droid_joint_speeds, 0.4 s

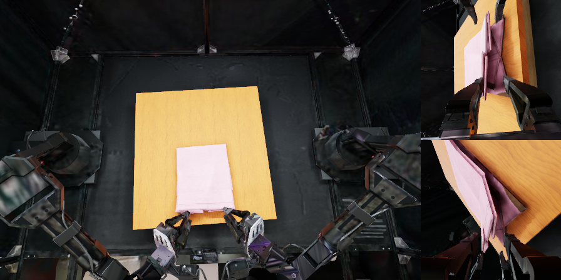R joints 50 24 10 -67 75 55, -201 -47 142, 57 68 -46, -57 -8 -82, 29. L joints -51 30 0 61 85 -54, -214 64 137, 69 -57 -46, -57 -4 -82, 29. Camera -200 5 840, 30 -1 -95, -2 -100 1

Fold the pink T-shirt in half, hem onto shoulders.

[0.27, -0.27, -0.04, 0.17, 0.35, -0.20, 0.46, -0.26, -0.18, -0.16, -0.11, 0.37, 0.18, 0.46]
